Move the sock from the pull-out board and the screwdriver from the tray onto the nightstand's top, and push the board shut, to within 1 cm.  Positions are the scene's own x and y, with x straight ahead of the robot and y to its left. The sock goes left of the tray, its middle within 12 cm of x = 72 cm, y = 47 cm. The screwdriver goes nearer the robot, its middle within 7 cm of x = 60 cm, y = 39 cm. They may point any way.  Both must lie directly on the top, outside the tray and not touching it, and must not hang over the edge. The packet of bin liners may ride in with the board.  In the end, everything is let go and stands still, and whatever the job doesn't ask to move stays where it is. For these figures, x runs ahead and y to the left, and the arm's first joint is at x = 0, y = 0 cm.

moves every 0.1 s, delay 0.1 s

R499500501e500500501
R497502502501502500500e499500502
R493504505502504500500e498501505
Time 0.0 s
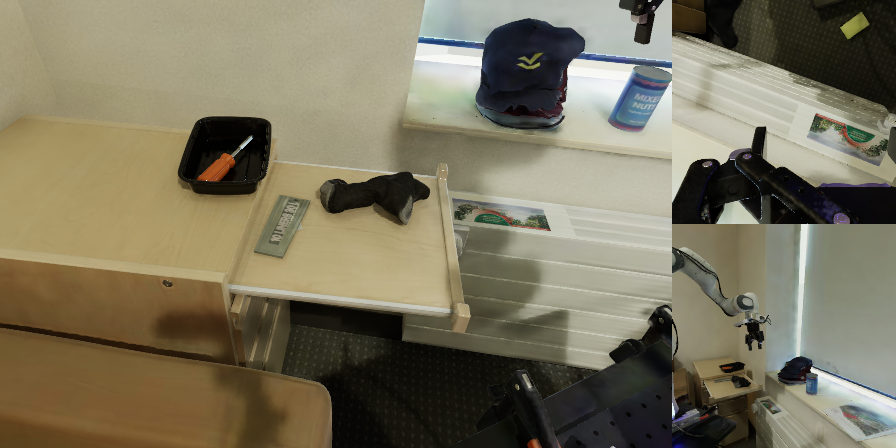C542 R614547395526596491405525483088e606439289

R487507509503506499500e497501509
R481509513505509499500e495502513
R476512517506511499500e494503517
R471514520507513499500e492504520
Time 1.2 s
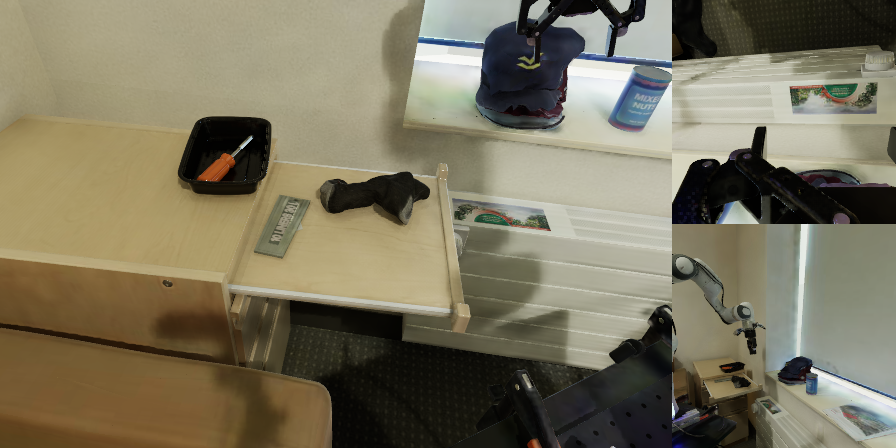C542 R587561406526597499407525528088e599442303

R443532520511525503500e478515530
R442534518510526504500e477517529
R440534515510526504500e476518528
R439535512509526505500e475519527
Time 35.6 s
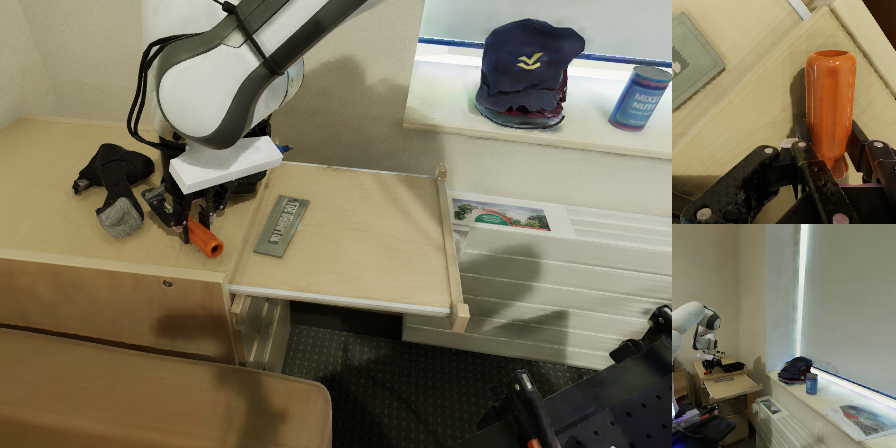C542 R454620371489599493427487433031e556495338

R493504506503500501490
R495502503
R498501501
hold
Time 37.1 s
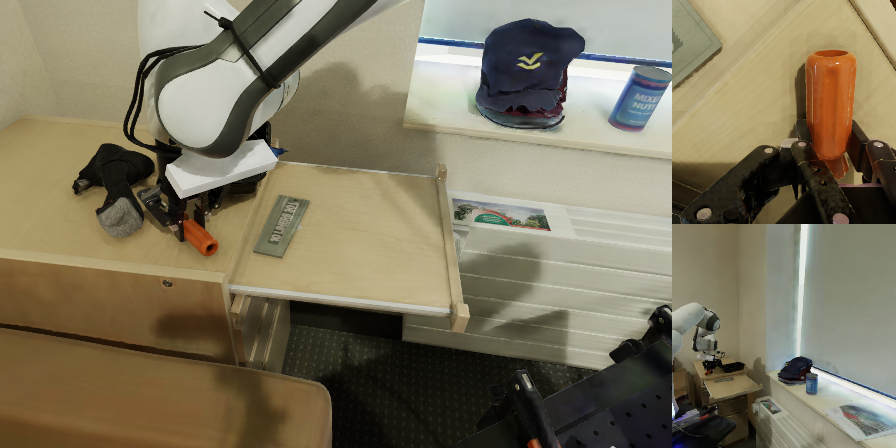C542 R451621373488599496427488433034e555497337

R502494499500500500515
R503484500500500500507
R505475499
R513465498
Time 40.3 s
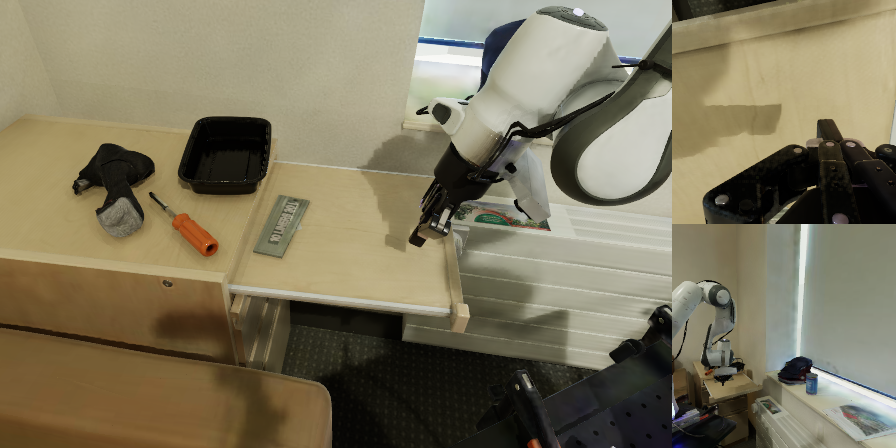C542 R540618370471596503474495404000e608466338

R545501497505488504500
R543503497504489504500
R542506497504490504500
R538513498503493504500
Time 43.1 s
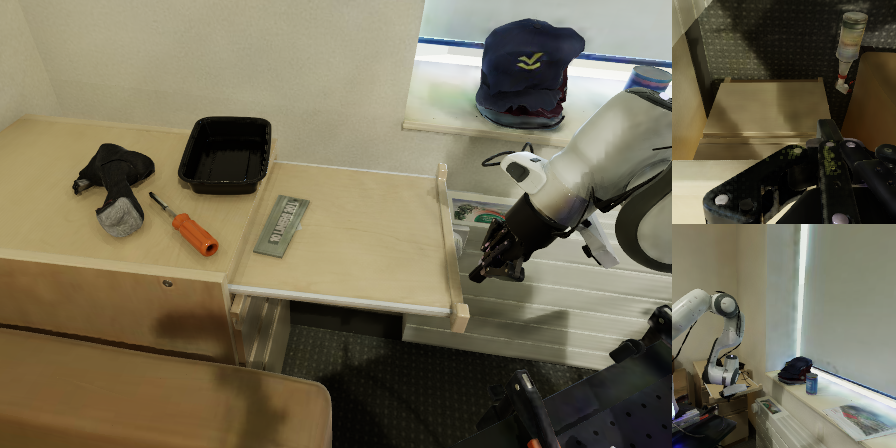C542 R566637369466594504489500401000e613479348

hold
hold
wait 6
R492499500
R483499501
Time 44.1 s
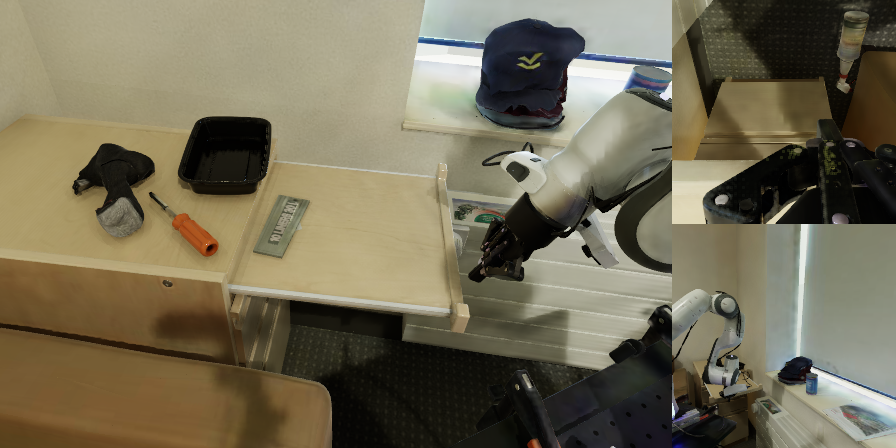C542 R566637370466594504489500401000e613479348

R472500502
R465501503
R458502504
R453502506
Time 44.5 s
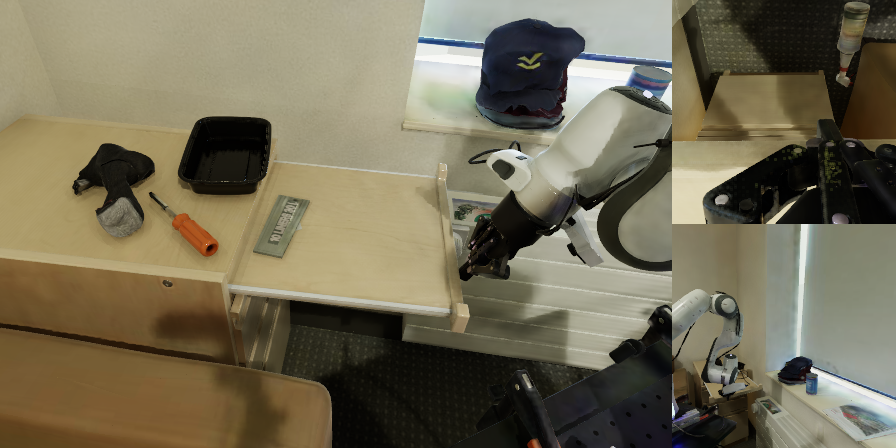C542 R560636370465594504489500401000e609479348

R449502507
R449503507
R451505507
R453506507498502498500
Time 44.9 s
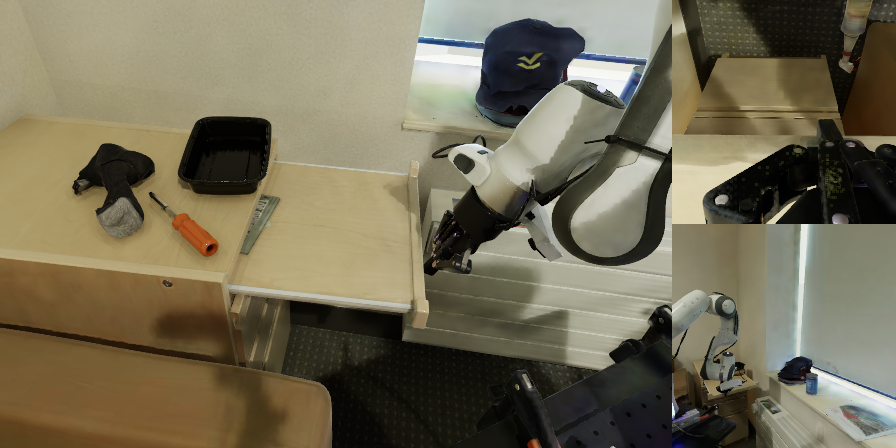C542 R545635372464593505490501400000e600480348

R454507507498502498500
R454507507498502497500
R455508507498502497500
R454508506498502497500
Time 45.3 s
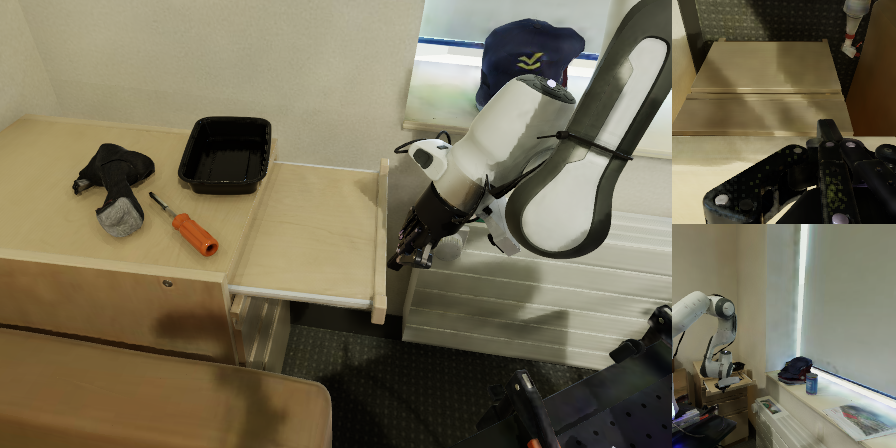C542 R531635373463593504490501400000e593481348

R453508506499502497500
R453508507499502497500
R452508507499502497500
R451507507499502497500
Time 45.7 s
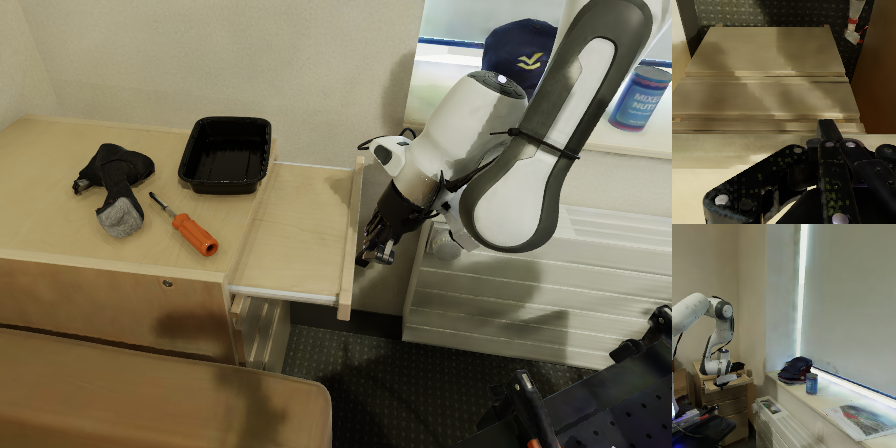C542 R517635375463593504490501400000e586483348

R452507507499502497500
R453508507499502497500
R455508506499502497500
R457508506499502497500
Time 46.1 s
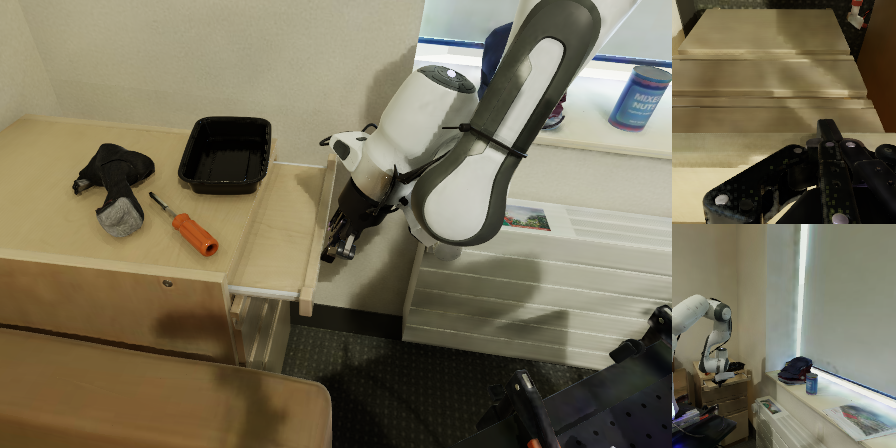C542 R503635376464593504490501400000e580486347

R460509506499502497500e482518501
R462509506499502498500e483518501
R465509506
R468509506
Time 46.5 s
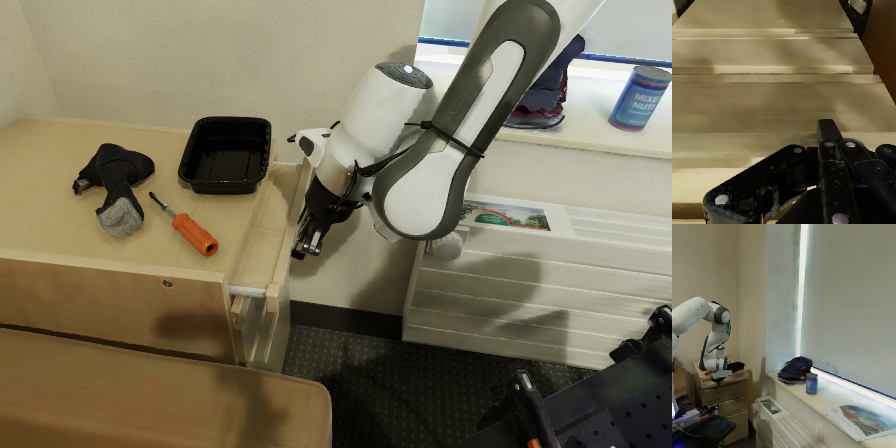C542 R491635378463593504490500401000e575490347

R477509503499501497500
R479508503499501497500
R482507502499501497500
R484507502499502497500
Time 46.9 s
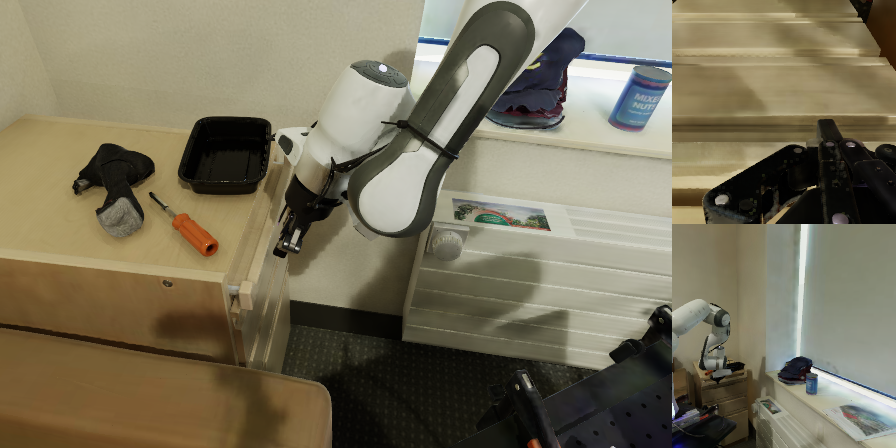C542 R484636379463593503490500400000e573493347

R485507501499502497500
R486507501500502497500
R487507500500502496500
R489507500499502496500
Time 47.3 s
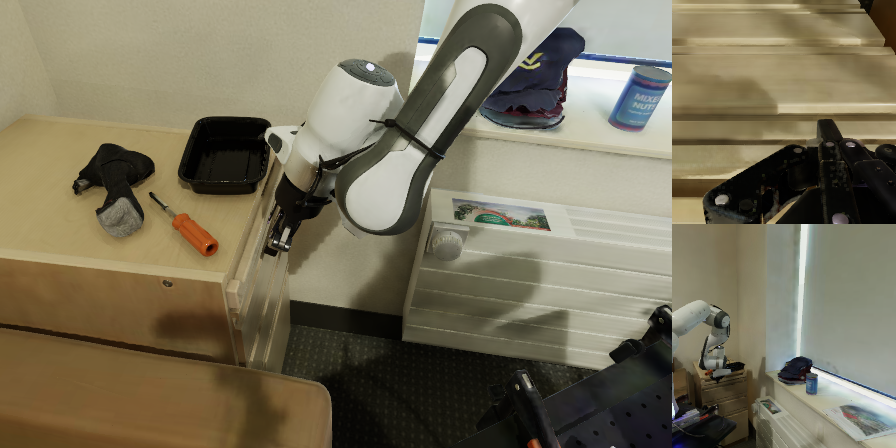C542 R481636379463593503490500400000e572494347

R490506500499502496500
R490506501499502497500
R491506500499502497500
R493507500499502497500
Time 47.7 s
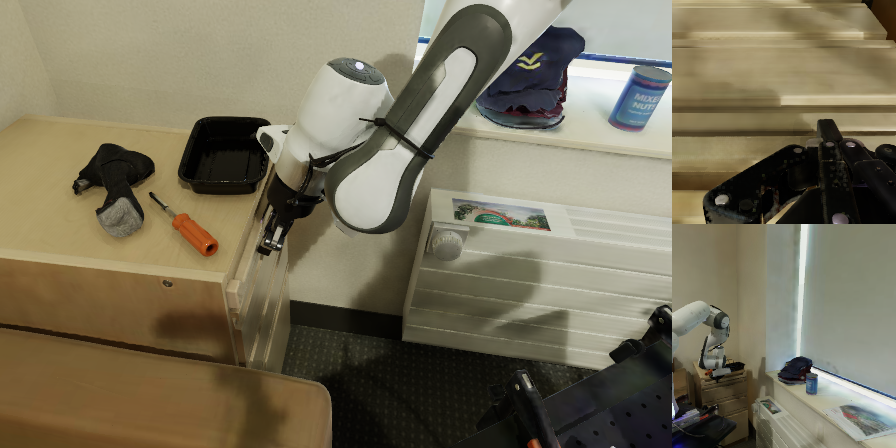C542 R478636380463593503490500400000e571495347

R495507499500502497500
R495506498500501497500
R495505498500501497500
R495505499500501497500
R495505499500501497500
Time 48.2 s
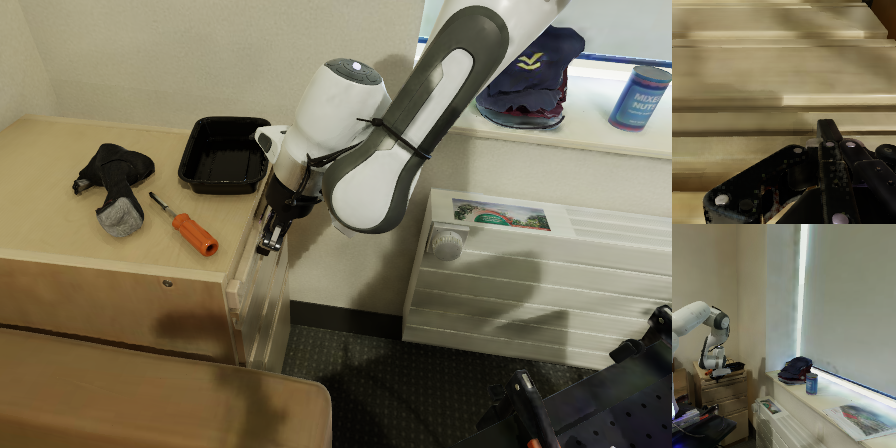C542 R478636380464593503490499400000e570496347

R495504499
R495503500
R495501500
R495500500
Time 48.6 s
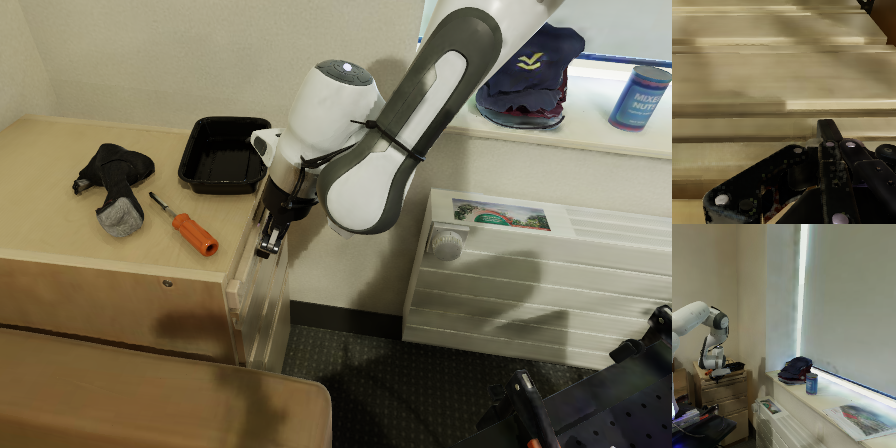C542 R478638379467594503489500401000e569496346

R495499501
R495499501
R495498501
R495498501
R495498501
R495498501
R495498501
R503495500500501502540
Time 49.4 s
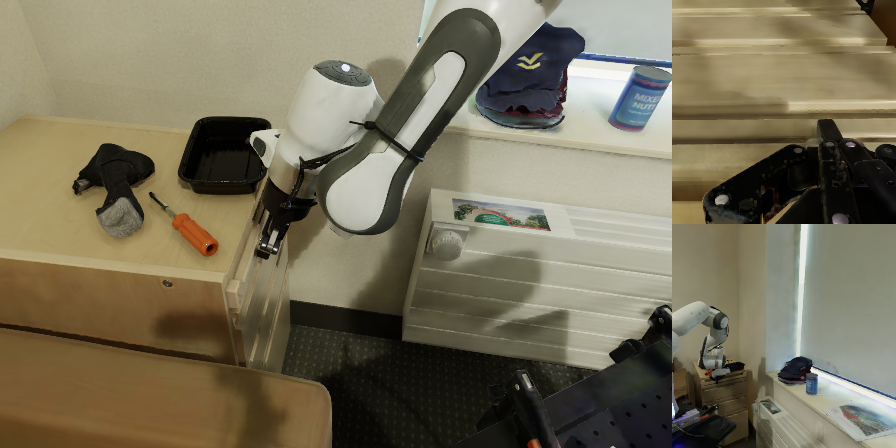C542 R478638379467594503489500401000e569496346

R510491499500501502540
R519483498500500502540
R528476496500500501540
R534461493500500501540
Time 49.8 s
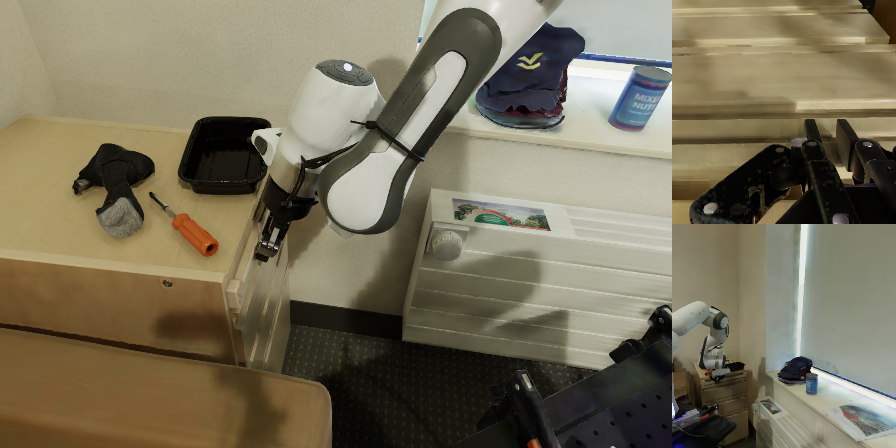C542 R478637380466594504488500401023e569495346

R539449491500499500540
R540441489500499500540
R541438488500498499540
R540447487499497498534
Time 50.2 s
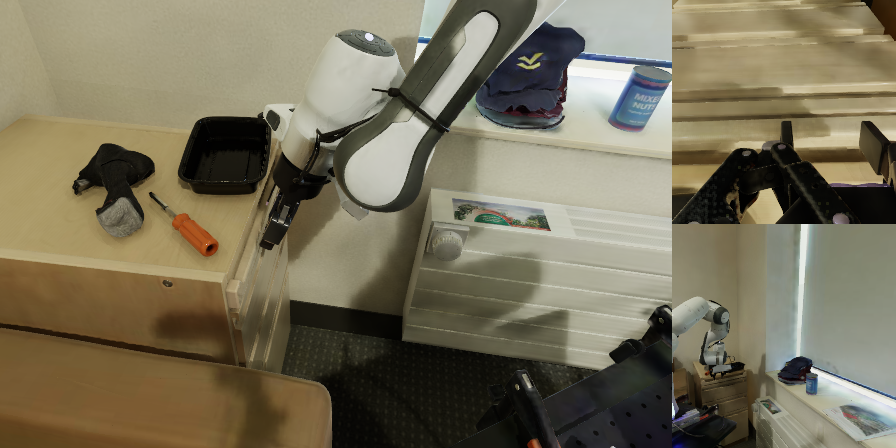C542 R481626381463593505486500401058e575487345

R539456486499497496526
R534473486499497496517
R529485487500497496508
R525494487500497496500
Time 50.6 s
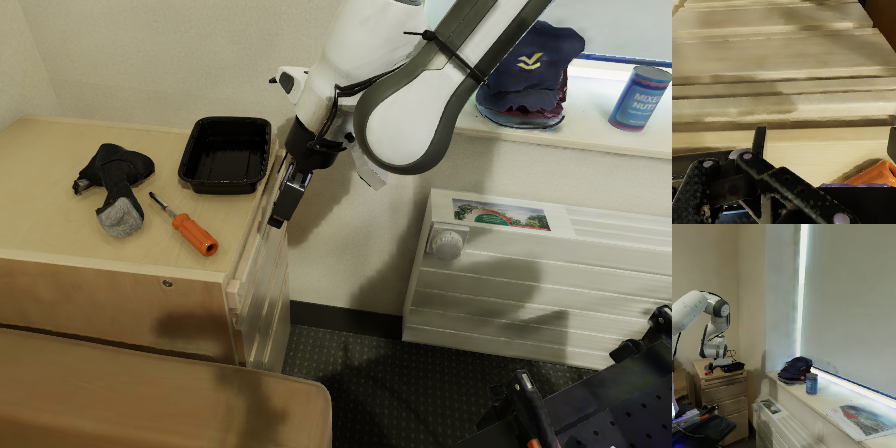C542 R486614381463593505486499401088e582478343

R522497489500497497500
R521497491500497497500
R520496493500497497500
R519496494500497497500
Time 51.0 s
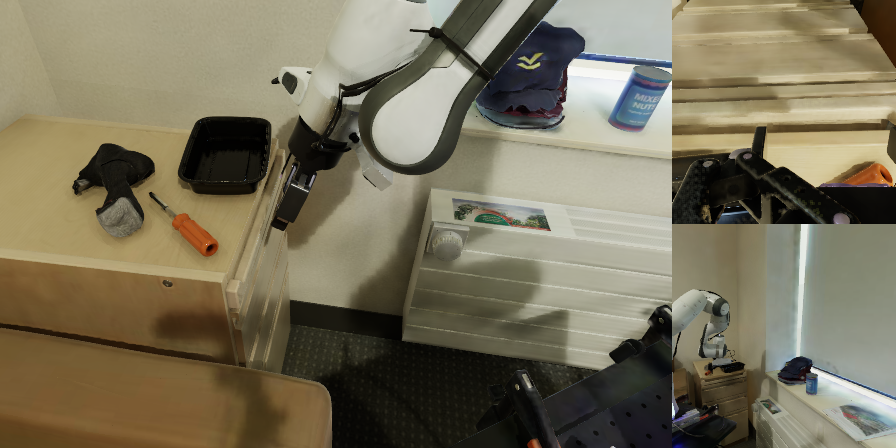C542 R487613379464593504487499401087e583476343

R514497494
R508498495
R503499496
R499500498
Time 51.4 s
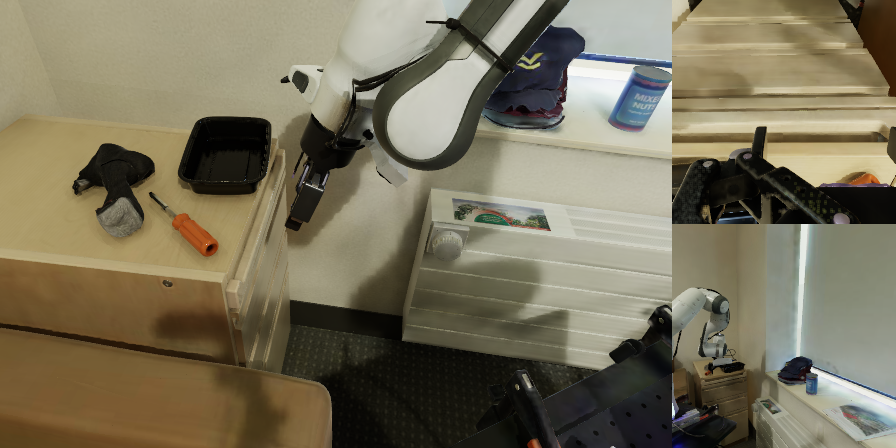C542 R492612378466594504489500401087e585473341

R498501500
R497501501
R498501502
R498501502
R498501502
R498501502
R498501502
R498501502
R498501502
R498502502
R498502501
